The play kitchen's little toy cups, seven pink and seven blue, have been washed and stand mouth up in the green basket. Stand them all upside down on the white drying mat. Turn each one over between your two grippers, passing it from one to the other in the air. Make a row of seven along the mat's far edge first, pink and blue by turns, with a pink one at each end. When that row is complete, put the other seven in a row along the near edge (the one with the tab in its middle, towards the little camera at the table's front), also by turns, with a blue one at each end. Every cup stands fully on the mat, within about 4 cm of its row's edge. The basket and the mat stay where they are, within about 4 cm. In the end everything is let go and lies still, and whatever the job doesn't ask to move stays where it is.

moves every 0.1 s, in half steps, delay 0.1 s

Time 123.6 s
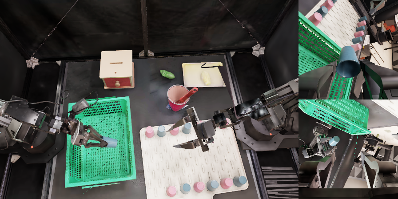C564 R512692306404520480528549417052 L464695304590541489474574562038

R488492581539518543500 L618466589526494446500
R478498581532522532500 L622466581521500453500
R470500580526524524500 L623464575517502459500
R468510558515516511500 L598474553510502473500
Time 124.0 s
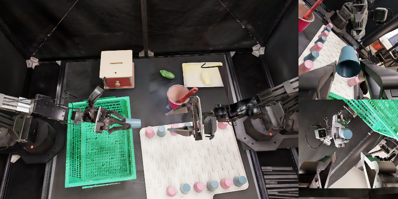C564 R509687317400501491507568427052 L483691317598520493490571570038

R465514536506510502500 L572486533505502484500
R475516516 L537490513505502492500
R487518507 L516490507
R494520506 L504490506
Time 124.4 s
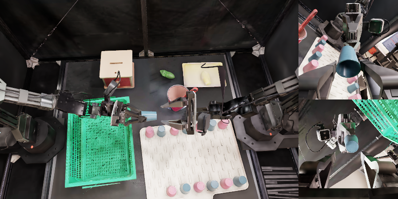C564 R505687321400498494503569428052 L492690320599514492495570571038

R496520506 L501490508
R496518506 L499492508
R496520506 L500492506
R498514506 L500494506
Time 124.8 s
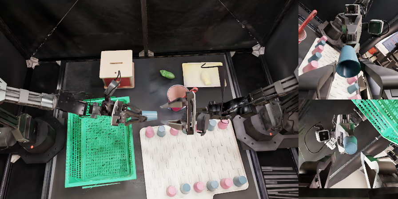C564 R504688321400499494504570428052 L492689320599514493496570571038

R500508504 L500494504
R500506504 L500496504
R500504500 L500496500
hold
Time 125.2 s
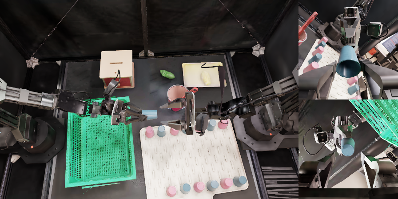C564 R504689322400500495504570428052 L492689321599513493496570571038

hold
L500496498
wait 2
R484504503500502500500
R469508506500504498500
R462500503500504500493
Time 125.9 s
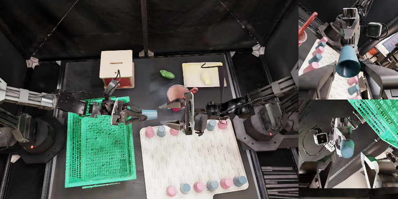C564 R502690322400501496503570428052 L492689321599513493496570572038

R462496499500502502493
R474496498500500502485
R486496499500500502489
R496496500500500502483
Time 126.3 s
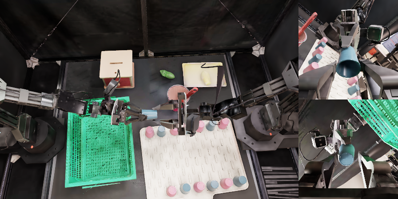C564 R497690323400500497502570428036 L492689321599513493496570572038

R498496498500500502488
R498498496500500500493 L500500502500498500514
R498498496500500500493 L500500502500500500507
R510496495500498500493 L482498501500498500512
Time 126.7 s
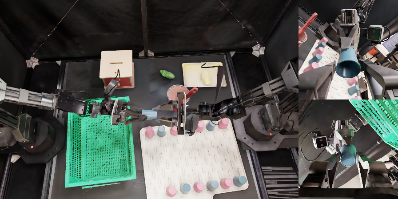C564 R497690323400500498502570428031 L492689321599513493496570572047

R523498492500496500504 L464496501498498500506
R531506462495488490500 L433496505519494509505
R535520430489480479490 L413500510539488521500
R529526408481478462490 L405500511556490532500
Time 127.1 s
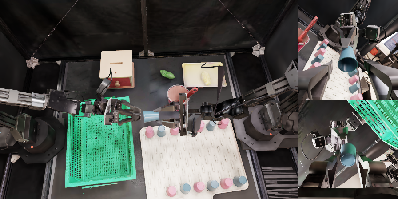C564 R500691318400505492509568427031 L483685323599516499491560579052

R521532403476478450504 L405504505561496541500
R513526407474482442500 L405504509561502549500
R506520412476486438500 L403506509558508552500
R504520412483490435500 L407500509548516552500
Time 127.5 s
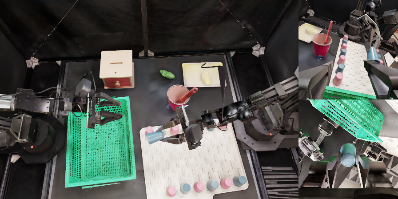C564 R502698301410537479538548421031 L466683324592538511481518596052

R503522410487494429500 L411494506534520551500
R503530406492500421500 L429494507516510531500
R503534404500502418500 L447494508507502515500
R503536406508508418500 L475498506
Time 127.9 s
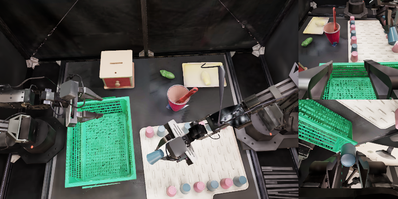C564 R503704286436573475555520419031 L452680325584552511488498599052

R503536406514512419500 L492506505
R505540408522516421500 L502512504
R505544408528518426500 L504512504
R506568422526512440500 L504514504498498506500
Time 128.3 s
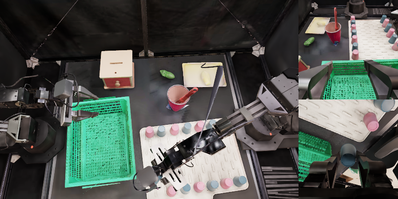C564 R502715268483598492550502413031 L451680325584552512488497599052

R505590434525506454500 L504512502
R503578462516502473500 L504510502
R501554484509500487500 L502506502
R498518496
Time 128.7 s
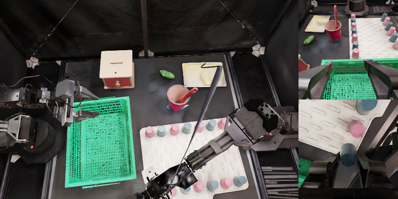C564 R503729261500600503548502413031 L451681325583554512488497599052

R498496500
R496482500
R496482500
R496480500
R496480500
R498482500
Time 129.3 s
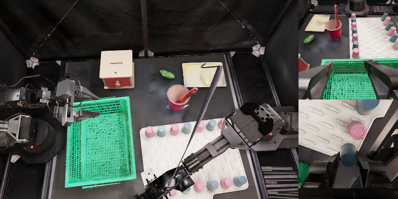C564 R503731261501600503549502413031 L451681325583554512487498599052

R498484500
R498484500
R498486498
R498486500
R500492500
hold
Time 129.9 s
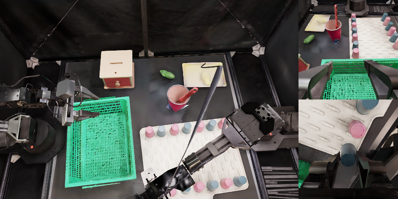C564 R503729261500600503548502412031 L451681325583554512487498599052

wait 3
R500512500502500498500
R500524500502500496500
R502536500504500494500
R502544502504500494500
R502546500505500492500
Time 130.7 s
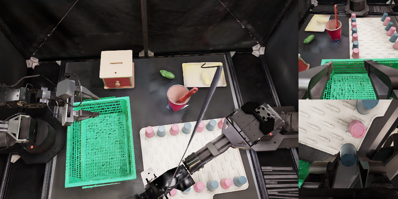C564 R503730261501600503548503412031 L451681325583554512487498599052

R502546500505500492500
R502538502504500494514
R504528502
R502524500502500496511
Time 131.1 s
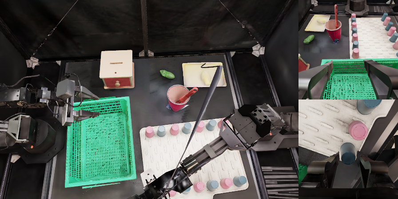C564 R503733262502600504548503413043 L451681325583554512487498599052

R502522500
R504506500500500498500
R502486500500500502500
R509438517493502510500
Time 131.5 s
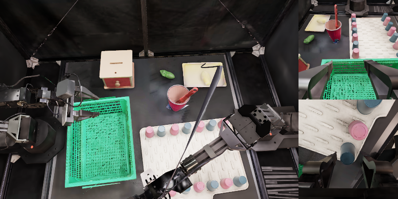C564 R503733262502600504548503413046 L451681325583554512487498599052

R518392531489504517500
R533378565484508525500
R545388598482512529500
R553408620481516535500
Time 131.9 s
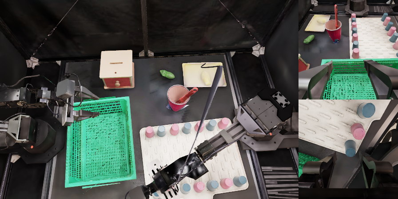C564 R509711273485599494543501410046 L451681325583554512487498599052

R557422629481518537500
R561436629481520543500
R563446627481520545500
R563456629485524547500
